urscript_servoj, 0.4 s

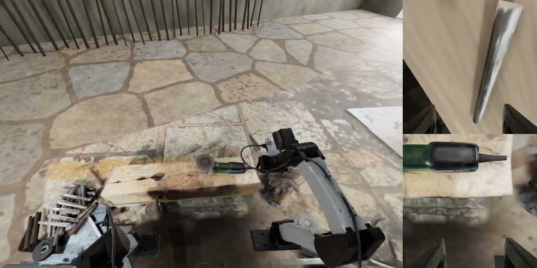R joints 7 70 75 -76 -7 8, 241 -258 361, 29 16 -94, 3 -99 -16, 47. L joints -134 101 75 -65 0 -23, -217 87 226, 1 2 -100, -93 36 -1, 54. Camera -102 43 1002, 65 -4 -76, -4 -100 2
servoj([0.1251, 1.2292, 1.3064, -1.3325, -0.1264, 0.1409]) # right
rq_move(132) # right
servoj([-2.3381, 1.7606, 1.3122, -1.1417, 0.0043, -0.4004]) # left
rq_move(114) # left

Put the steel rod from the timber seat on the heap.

rq_move(131) # right
servoj([-2.3984, 1.8023, 1.3359, -1.1172, 0.0048, -0.3328]) # left
rq_move(111) # left
